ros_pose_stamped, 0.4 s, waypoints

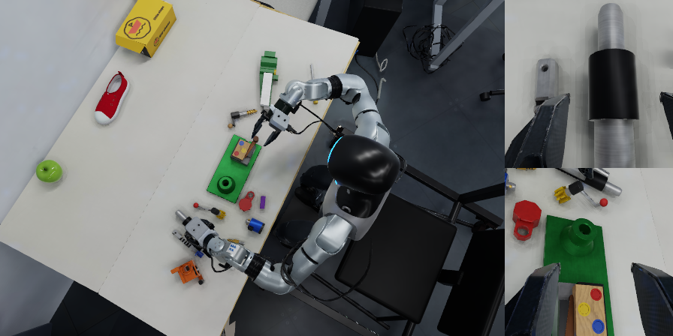R 289 -25 193, 17 87 -46, 93 1 36, 41. L 355 296 48, 73 -10 -68, -23 -97 -11, 53. Camera 156 274 1159, 11 -21 -97, -88 -47 0
right_pose: {position: {x: 0.2885, y: -0.0249, z: 0.1931}, orientation: {x: -0.534, y: -0.668, z: -0.460, w: 0.238}}
right_gripper: {position: 0.0407}
left_pose: {position: {x: 0.3554, y: 0.2964, z: 0.0476}, orientation: {x: -0.907, y: 0.129, z: -0.402, w: 0.005}}
left_gripper: {position: 0.0530}

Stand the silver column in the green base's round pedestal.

right_pose: {position: {x: 0.2885, y: -0.0249, z: 0.1931}, orientation: {x: -0.534, y: -0.669, z: -0.460, w: 0.238}}
right_gripper: {position: 0.0419}
left_pose: {position: {x: 0.3824, y: 0.2926, z: 0.0206}, orientation: {x: -0.907, y: 0.133, z: -0.400, w: 0.013}}
left_gripper: {position: 0.0523}
